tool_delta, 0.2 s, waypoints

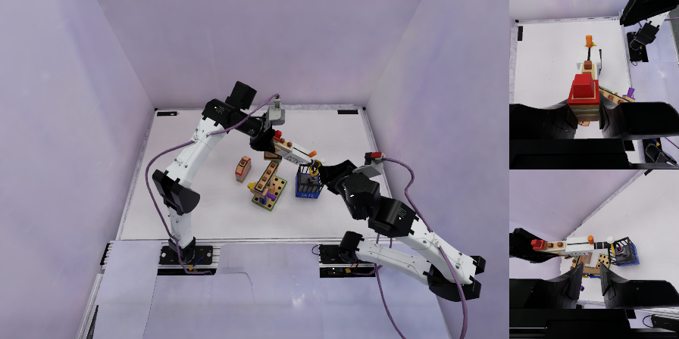R 218 650 380, -12 28 95, 74 66 -10, 35. L 52 643 476, 83 55 -6, -6 -2 -100, 31. Camera 953, -2 86 51, 100 2 0

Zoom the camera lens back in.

R504497503500502498499 L487503503501491498469
